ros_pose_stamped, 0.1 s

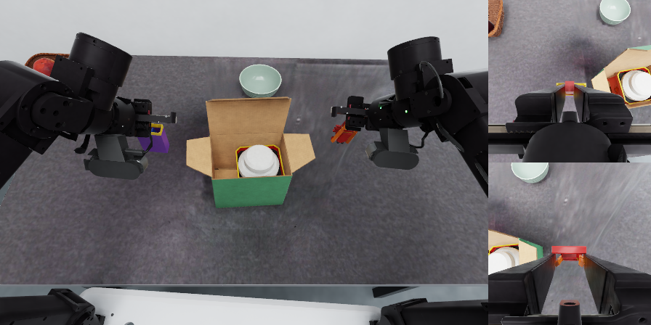R 368 -228 274, 55 11 -82, 2 -99 -12, 34. L 327 190 303, 60 -7 -80, -8 -100 3, 12. Camera -18 5 717, 53 -1 -85, 2 -100 3
right_pose: {position: {x: 0.3678, y: -0.2279, z: 0.2740}, orientation: {x: -0.955, y: 0.009, z: -0.290, w: 0.059}}
right_gripper: {position: 0.0340}
left_pose: {position: {x: 0.3268, y: 0.1895, z: 0.3031}, orientation: {x: 0.947, y: -0.031, z: 0.318, w: 0.028}}
left_gripper: {position: 0.0117}

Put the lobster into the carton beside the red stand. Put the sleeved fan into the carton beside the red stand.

right_pose: {position: {x: 0.3674, y: -0.2276, z: 0.2732}, orientation: {x: -0.956, y: 0.009, z: -0.289, w: 0.058}}
right_gripper: {position: 0.0000}
left_pose: {position: {x: 0.3268, y: 0.1879, z: 0.3038}, orientation: {x: 0.947, y: -0.031, z: 0.317, w: 0.028}}
left_gripper: {position: 0.0000}
